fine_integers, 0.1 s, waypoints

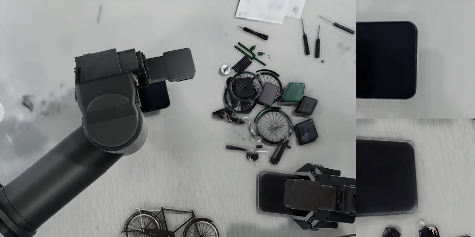R 121 -197 7, 7 34 -94, 98 -22 0, 78. L 343 117 37, -1 1 -100, -99 -12 1, 73. Camera 162 37 878, 15 -2 -99, -11 -99 0
12063,-19715,658,-22625,-18042,-3988,7788,34331,11686,3677,-23523,20817,130,7317

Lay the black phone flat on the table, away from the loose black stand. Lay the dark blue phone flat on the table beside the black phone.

12024,-19660,707,-22646,-18028,-4003,3667,35234,10512,3684,-24439,19666,36,3165
